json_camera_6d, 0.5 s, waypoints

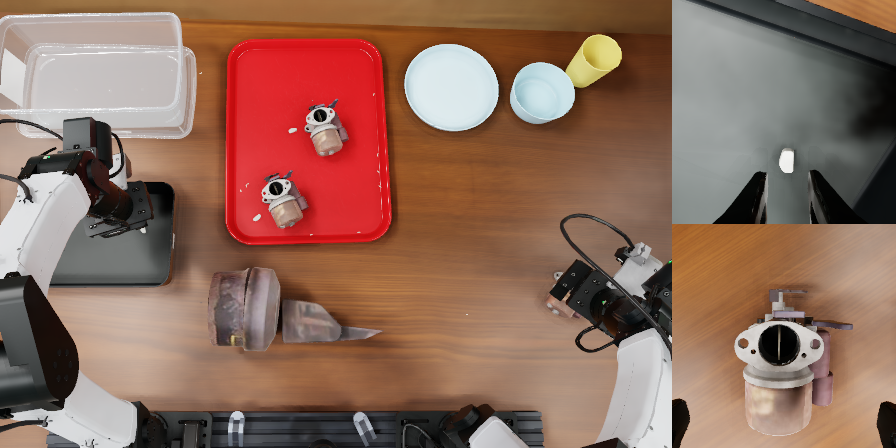R 412 117 797, 15 -6 99, 81 58 -9, 92. L -348 -5 844, -4 23 97, 95 -29 11, 21. Camera 877, 5 -22 -97
{"right": {"position": [0.412, 0.117, 0.797], "rotation": [0.567, -0.813, -0.132, 0.811, 0.579, -0.087], "gripper": 0.092}, "left": {"position": [-0.348, -0.005, 0.844], "rotation": [-0.310, -0.928, 0.206, 0.950, -0.293, 0.110], "gripper": 0.021}}

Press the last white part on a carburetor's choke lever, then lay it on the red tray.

{"right": {"position": [0.416, 0.121, 0.829], "rotation": [0.568, -0.813, -0.123, 0.810, 0.579, -0.086], "gripper": 0.092}, "left": {"position": [-0.350, 0.002, 0.862], "rotation": [-0.301, -0.930, 0.214, 0.953, -0.283, 0.107], "gripper": 0.021}}
